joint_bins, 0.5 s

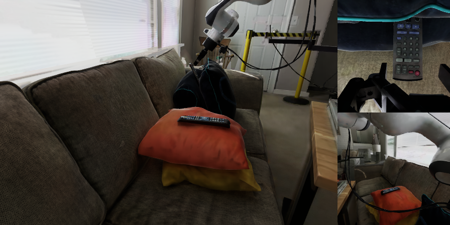R joints -31 57 4 -70 40 142 -77, 765 -341 367, 51 21 -83, -34 94 3, 76. Camera 217 790 570, 51 -77 -40, -83 -55 1

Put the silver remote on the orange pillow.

130 139 128 140 126 129 131 218
